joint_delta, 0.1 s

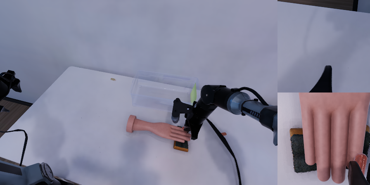R joints 27 116 -79 8 53 -68, 349 -103 57, 1 13 -99, 100 0 1, 12. L joints 51 82 -61 0 52 -47, 202 566 178, 21 27 -94, 96 12 25, 77. Camera 2 5 603, 65 19 -74, 28 -96 0

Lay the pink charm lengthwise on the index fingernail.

R499499509506492495498 L500500500500500500501
